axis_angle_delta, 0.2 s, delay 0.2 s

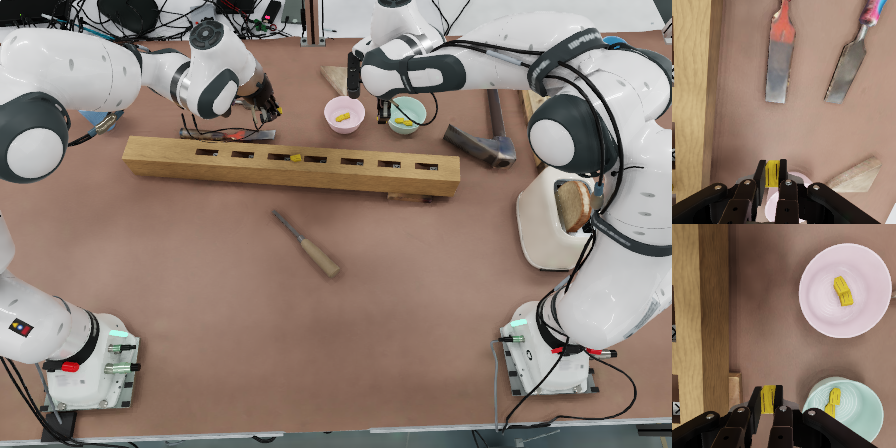R 552 -174 142, -1 -2 -100, 100 -4 -1, 16. L 573 109 153, 26 -24 -93, 96 11 24, 16. Camera -200 -24 1073, 43 -2 -90, -3 -100 1

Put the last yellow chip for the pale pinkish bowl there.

right position: 4.2 -3.0 -1.0; rotation: 0.51 -0.30 -0.81 2.6; gripper: 0.0
left position: 4.1 -7.5 -1.4; rotation: -0.75 -0.64 0.16 5.0; gripper: 0.0
